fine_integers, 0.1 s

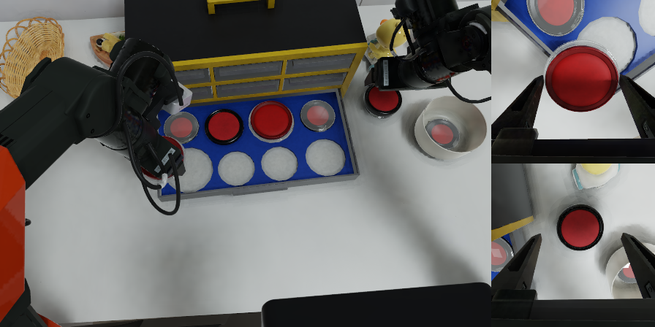R 412 -232 81, 35 -1 -94, -1 -100 0, 85. L 300 172 82, 11 -11 -99, -65 -76 1, 80. Camera 74 50 656, 34 -2 -94, -7 -100 0
41237,-23245,8058,30840,-212,5620,8549,30044,17245,8221,28746,-10629,2229,8021

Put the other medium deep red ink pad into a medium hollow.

41263,-23447,7529,30861,-250,5433,8584,30044,17245,8220,28746,-10629,2228,6550
